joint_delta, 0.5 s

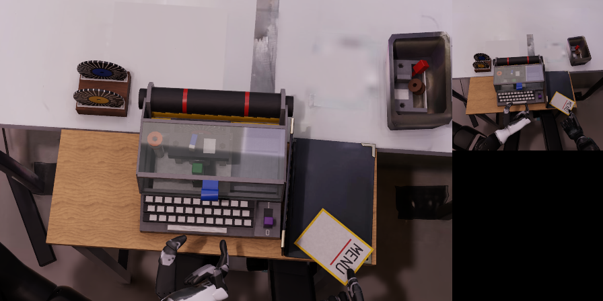R joints 8 -33 41 -36 96 -25 -60, 307 -247 5, 98 -12 13, 12 -3 -99, 15, tips -28 95 159, -33 135 174, -34 100 113, -51 109 108, -69 116 101. L joints -64 35 -106 -43 128 -6 -56, 336 11 138, 100 -2 -3, -3 -96 -26, 55, tips -11 99 154, -11 178 147, 8 124 97, 22 122 94, 44 125 93. Camera 157 -28 1267, 28 -1 -96, -2 -100 0

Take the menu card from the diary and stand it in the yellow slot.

R506516492498496506493485t500502499i500494498m500500500 L500500500500500500500504t500500500i500500500
